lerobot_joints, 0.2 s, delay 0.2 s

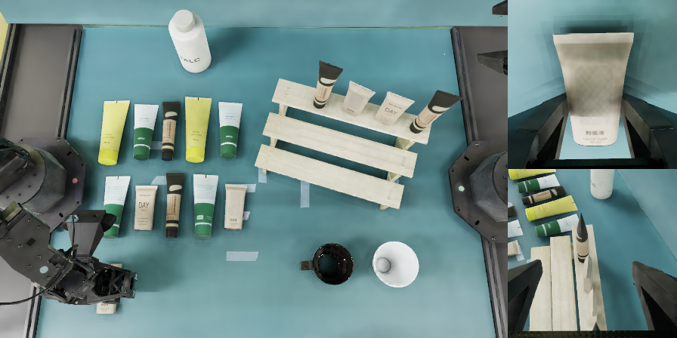R joints -24 -54 27 0 58 0, 90 -254 404, 33 80 -50, 92 -39 0, 62. L joints -47 -2 53 -12 32 -127, -207 302 13, -17 -1 -99, 2 -100 1, 33. Camera -173 -2 778, 27 3 -96, 2 -100 -3
{"right_j1.pos": -23.9, "right_j2.pos": -54.5, "right_j3.pos": 26.8, "right_j4.pos": 0.2, "right_j5.pos": 57.8, "right_j6.pos": 0.2, "right_grip.pos": 100, "left_j1.pos": -47.2, "left_j2.pos": -2.3, "left_j3.pos": 53.2, "left_j4.pos": -12.5, "left_j5.pos": 31.9, "left_j6.pos": -126.8, "left_grip.pos": 53}

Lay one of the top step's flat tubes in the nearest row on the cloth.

{"right_j1.pos": -23.9, "right_j2.pos": -54.5, "right_j3.pos": 26.8, "right_j4.pos": 0.2, "right_j5.pos": 57.8, "right_j6.pos": 0.2, "right_grip.pos": 100, "left_j1.pos": -47.2, "left_j2.pos": -2.3, "left_j3.pos": 53.3, "left_j4.pos": -12.5, "left_j5.pos": 31.7, "left_j6.pos": -126.8, "left_grip.pos": 88}
